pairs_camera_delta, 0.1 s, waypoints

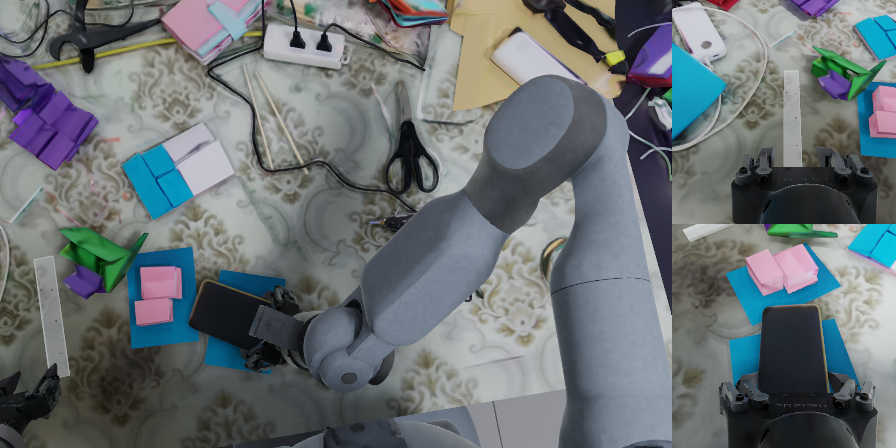R -129 154 1130, -47 1 88, 35 -92 19, 83. L -426 209 1034, -10 -30 95, 98 -21 4, 51. Camera 1149, 0 -20 -98

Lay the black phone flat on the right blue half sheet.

R: position x=-1 y=-1 z=-2 rotation rx=+0.2 ry=+0.0 rz=+0.5 grip=+19 | L: rotation rx=-0.2 ry=+0.1 rz=+0.3 grip=+1
